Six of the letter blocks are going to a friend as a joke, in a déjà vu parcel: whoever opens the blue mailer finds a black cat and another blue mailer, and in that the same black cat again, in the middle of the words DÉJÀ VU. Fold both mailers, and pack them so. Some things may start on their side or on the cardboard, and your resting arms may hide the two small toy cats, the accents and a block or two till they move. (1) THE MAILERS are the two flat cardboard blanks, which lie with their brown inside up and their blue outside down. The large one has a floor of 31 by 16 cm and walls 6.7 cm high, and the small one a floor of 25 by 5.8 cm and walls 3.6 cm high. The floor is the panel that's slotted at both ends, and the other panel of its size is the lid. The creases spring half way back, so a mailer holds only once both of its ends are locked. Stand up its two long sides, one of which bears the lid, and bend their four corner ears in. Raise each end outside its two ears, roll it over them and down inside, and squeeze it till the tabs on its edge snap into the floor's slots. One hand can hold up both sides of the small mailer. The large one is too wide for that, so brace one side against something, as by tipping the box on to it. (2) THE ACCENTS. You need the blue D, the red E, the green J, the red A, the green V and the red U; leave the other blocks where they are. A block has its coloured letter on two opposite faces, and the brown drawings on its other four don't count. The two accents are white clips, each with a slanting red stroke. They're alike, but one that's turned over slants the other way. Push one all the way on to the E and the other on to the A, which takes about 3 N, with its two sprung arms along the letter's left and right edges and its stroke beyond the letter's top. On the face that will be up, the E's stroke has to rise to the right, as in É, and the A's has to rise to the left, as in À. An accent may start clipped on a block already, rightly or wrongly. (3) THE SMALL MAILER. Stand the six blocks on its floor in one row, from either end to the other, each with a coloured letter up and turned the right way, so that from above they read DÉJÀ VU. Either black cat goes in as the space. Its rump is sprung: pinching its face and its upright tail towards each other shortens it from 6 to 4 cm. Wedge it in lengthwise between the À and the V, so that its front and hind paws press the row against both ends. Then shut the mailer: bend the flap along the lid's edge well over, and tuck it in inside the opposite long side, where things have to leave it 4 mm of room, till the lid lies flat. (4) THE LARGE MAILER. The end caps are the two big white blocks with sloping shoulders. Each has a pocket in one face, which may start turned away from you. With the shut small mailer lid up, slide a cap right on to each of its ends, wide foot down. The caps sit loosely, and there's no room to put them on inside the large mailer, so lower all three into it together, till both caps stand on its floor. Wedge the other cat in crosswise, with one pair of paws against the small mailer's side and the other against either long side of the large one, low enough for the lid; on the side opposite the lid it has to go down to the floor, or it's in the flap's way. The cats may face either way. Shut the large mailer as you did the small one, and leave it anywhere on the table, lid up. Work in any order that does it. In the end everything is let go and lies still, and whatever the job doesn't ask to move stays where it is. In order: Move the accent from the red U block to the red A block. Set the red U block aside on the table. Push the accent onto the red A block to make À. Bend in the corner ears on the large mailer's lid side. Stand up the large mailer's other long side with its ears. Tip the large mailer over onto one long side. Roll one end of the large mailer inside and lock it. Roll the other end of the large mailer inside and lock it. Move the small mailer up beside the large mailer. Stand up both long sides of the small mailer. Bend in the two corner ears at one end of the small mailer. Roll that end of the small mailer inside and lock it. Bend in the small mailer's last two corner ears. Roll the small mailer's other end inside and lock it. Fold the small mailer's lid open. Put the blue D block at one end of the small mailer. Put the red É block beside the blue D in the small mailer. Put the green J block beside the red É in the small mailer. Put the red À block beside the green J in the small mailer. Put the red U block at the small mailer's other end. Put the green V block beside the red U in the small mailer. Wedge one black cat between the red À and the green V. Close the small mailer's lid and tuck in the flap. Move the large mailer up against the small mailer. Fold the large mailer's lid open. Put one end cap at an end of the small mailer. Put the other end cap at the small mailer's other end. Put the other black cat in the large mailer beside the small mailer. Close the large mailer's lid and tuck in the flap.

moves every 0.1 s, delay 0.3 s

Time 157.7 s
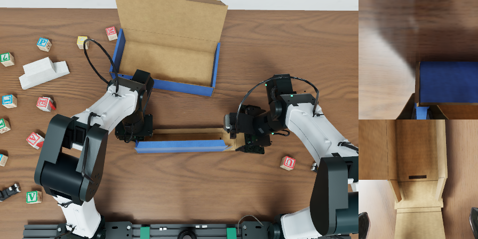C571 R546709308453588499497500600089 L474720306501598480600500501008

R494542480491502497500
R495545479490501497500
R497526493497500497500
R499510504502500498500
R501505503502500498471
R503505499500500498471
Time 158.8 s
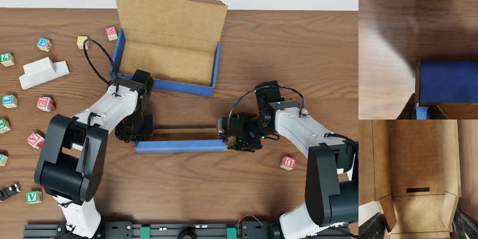C571 R542718308453588499498500600061 L474720306501598480600499501008

R503505497499500498466
R502505496499500498484
R501504496
R501504495
R500503496
R500502497
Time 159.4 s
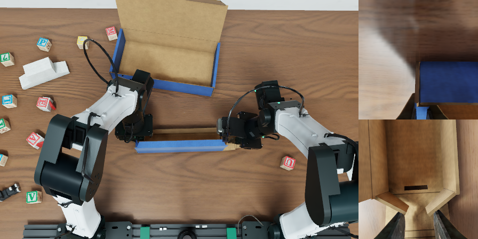C571 R543718308454589500498499600027 L474720306501598480600500502008

hold
R498502497498500506500
R496502496497501511500
R494502496497500514500
R493501496498500515500
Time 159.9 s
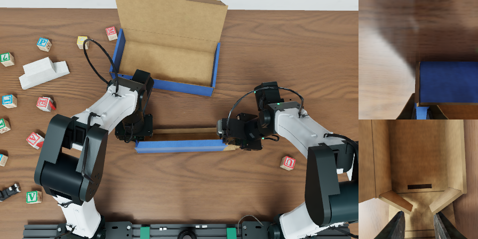C571 R543719307455589499498499600027 L474720306501598480600500502008

R493500498500499515500
R492499498500499515500
R492498499500499514500
R493497499500499513500
R494496501502498509500
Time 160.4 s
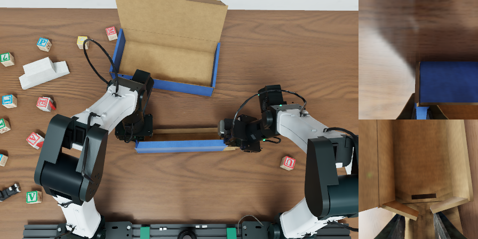C571 R540720306442581498499502600027 L474720306501598480600500502008

R495495503503498506500
R512486513508498494500
R529476522512499483500
R538463523511501482500
R542452525510504486500
